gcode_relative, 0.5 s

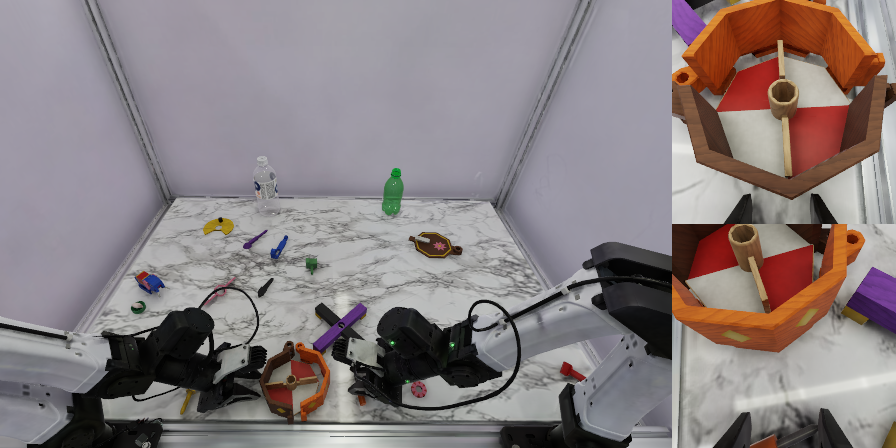R 112 -44 24, 10 68 -73, 99 -17 -2, 36. L 101 152 22, 8 -74 -67, -99 -11 0, 37. Camera -174 1 659, 77 -1 -64, 0 -100 1

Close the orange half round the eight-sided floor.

T1 G91 G1 X1.0 Y9.2 Z-8.2 A-0.2 B0.0 C0.1 S36.1
T2 G91 G1 X0.0 Y0.0 Z0.0 A0.0 B0.0 C0.0 S35.6
